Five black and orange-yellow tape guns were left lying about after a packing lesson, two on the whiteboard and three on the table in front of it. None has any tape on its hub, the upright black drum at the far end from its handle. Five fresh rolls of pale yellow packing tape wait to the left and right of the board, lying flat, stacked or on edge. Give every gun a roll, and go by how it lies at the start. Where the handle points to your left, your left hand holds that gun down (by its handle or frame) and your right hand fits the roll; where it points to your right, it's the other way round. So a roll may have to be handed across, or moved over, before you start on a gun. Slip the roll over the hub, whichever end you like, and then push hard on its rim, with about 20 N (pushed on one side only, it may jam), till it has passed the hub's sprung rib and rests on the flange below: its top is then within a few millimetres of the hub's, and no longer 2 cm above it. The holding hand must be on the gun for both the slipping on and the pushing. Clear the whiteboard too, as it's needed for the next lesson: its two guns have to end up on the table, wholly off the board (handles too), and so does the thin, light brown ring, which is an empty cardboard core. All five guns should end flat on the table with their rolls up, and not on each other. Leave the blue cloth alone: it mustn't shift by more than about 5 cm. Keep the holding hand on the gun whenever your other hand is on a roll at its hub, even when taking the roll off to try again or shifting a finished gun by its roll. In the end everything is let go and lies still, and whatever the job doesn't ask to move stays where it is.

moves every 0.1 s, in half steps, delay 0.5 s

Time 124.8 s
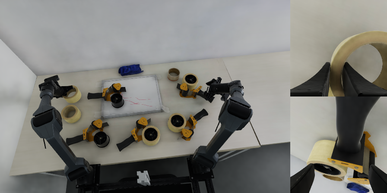C560 R593723391460579546446520419073 L369730385487595528590499543016

L499478506
L500490504
hold
hold
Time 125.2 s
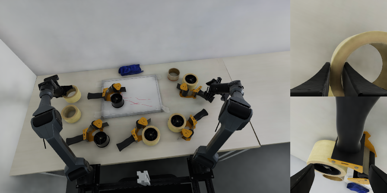C560 R593723391460579546446520419073 L369728386487595528590499543016

hold
hold
L504472500
L506442501
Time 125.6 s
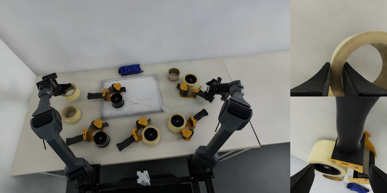C560 R593723391460579546446520419073 L369725387486594530590499543016

L533416496500498498490
L557400492498498500490
L578430489
L586466486496498500490
L589494482494496497490
L562510483494496497490
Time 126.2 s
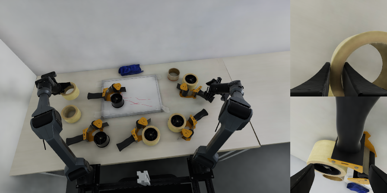C560 R593723391460579546446520419073 L370719386487595530590499544016

L560510485494498499490
L564506483
L578504483496498502490
L562504489
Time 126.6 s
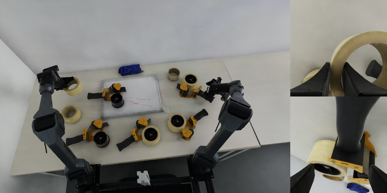C560 R593723391460579546446520419073 L383708385487595529589498545016

L560504489498498502490
L564504483
L577506478496500502490
L558504484
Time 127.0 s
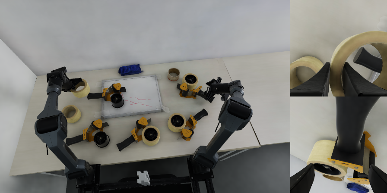C560 R593723391460579546446520419073 L395709382488596526589499546016

L557506478
L560506468
L571508462498498504490
L553506474
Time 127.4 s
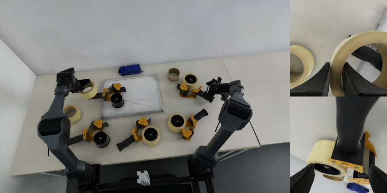C560 R593723391460579546446520419073 L407709380487596524588500547016

L552506470
L555504462
L564506453
L548506467
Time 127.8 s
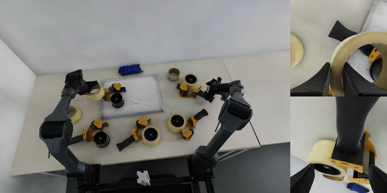C560 R593723391460579546446520419073 L417709375487596523588501547016

L544506463
L547506455502498504490
L556506446
L543506461
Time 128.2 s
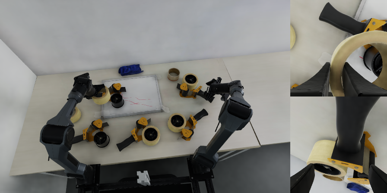C560 R593723391460579546446520419073 L427709369486596523588502547016

L535506454504500504490
L533508441504500504490
L540508430506500505490
L530508451
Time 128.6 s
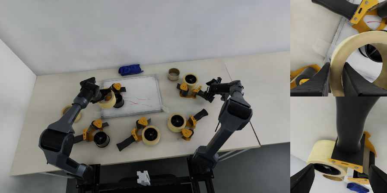C560 R593723391460579546446520419073 L436709362485596523588502548016

L528508451506502503490
L531508443506502503490
L538510432508504503490
L526510449506502503490
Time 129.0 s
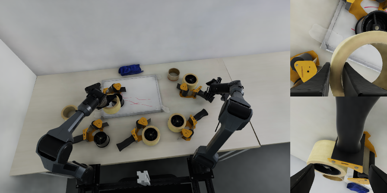C560 R593723391460579546446520419073 L443709352484596525588502548016

L517534460504502504490
L514558465504504504490
L516572466504504504490
L511582477504504502490
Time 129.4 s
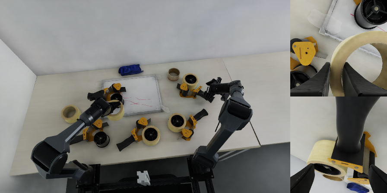C560 R593723391460579546446520419073 L449709342485595528588500547016

L505586491
L500586498
L498564500
L498554500
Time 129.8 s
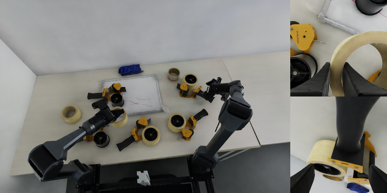C560 R593723391460579546446520419073 L453715335484594530588500547016

L498550500
L496552498500504504490
L496548496498504504490
L494538495497504506490
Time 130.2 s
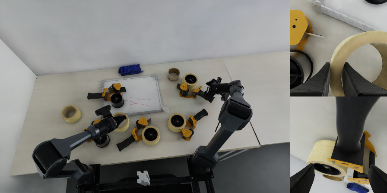C560 R593723391460579546446520419073 L453726334485594531588499547016

L494532495497504506490
L494532495497504506490
L495534493497504506490
L493534493497504506490
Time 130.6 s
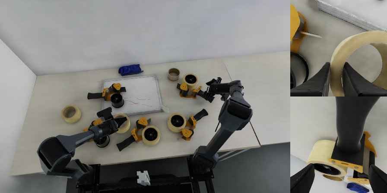C560 R593723391460579546446520419073 L454732334485593532588498547016

L493534493497504506490
L493528493496504504490
L493522491496502504490
L491518491495502506490
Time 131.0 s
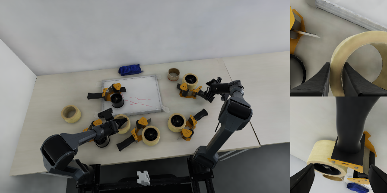C560 R593723391460579546446520419073 L454735335485593533588498547016

L489516491495502506490
L489516493495502506490
L489516491495502506490
L491514493497502506490
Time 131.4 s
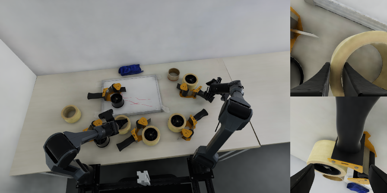C560 R593723391460579546446520419073 L455737335486593533589497546016

L494508497
hold
hold
hold
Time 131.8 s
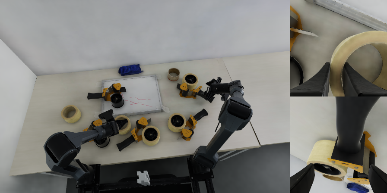C560 R593723391460579546446520419073 L454738334485594532589498546016

L500500500500500500525
L500500500500500500525
L500500500500500500518
hold
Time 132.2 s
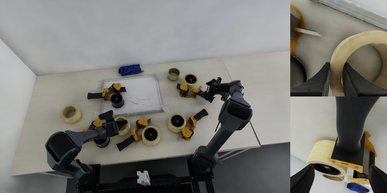C560 R593723391460579546446520419073 L453739334484593532589500546016

hold
hold
hold
L500474498
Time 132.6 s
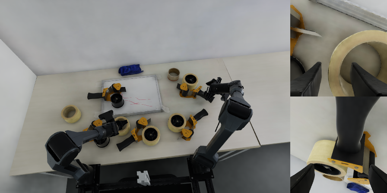C560 R593723391460579546446520419073 L453739334484593532589500546039

L500446500
L477424509500500500506
L452418519498498500506
L429448526
L422476530
L420496531
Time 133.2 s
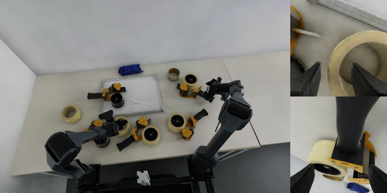C560 R593723391460579546446520419073 L454736334485593533589499545039

L422500532
L424502534
L424504532
L424504534500504498500
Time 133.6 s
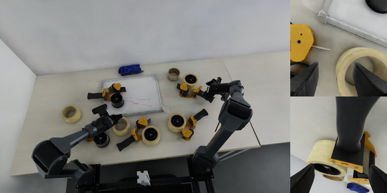C560 R593723391460579546446520419073 L444727339484593532588499547045

L426506536500506500500
L427506540500508500500
L427504542500508498500
L425502542500510498500
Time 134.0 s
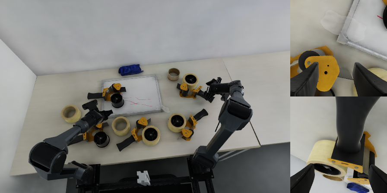C560 R593723391460579546446520419073 L430727344483594531588500547045

L427502542500510498500
L427504542502512498500
L433502541502512498500
L442502536502510498500
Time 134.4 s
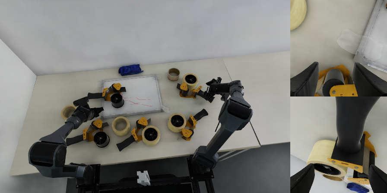C560 R593723391460579546446520419073 L417728350484594531589501545045

L452500531502508498500
L469500521502506498500
L476500517502506498500
L478500516
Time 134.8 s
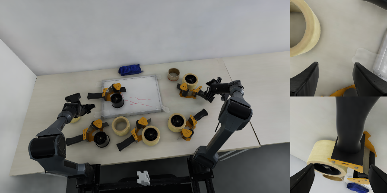C560 R593723391460579546446520419073 L405729355486594531592500540045

L476500513500504498500
L481502512
L483502510500504498500
L485502508
